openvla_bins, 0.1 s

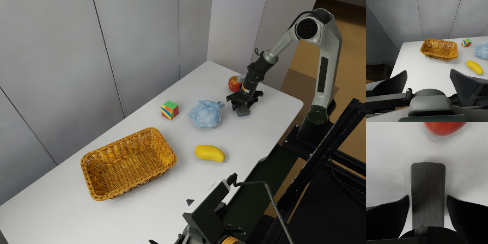R 268 -79 1056, -3 49 87, 98 -15 12, 68. L -20 200 453, -66 -2 75, 65 -51 56, 100. Camera 738, 1 -68 -73

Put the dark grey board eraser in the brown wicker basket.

128 128 128 128 128 128 65 128 128 128 128 128 128 255
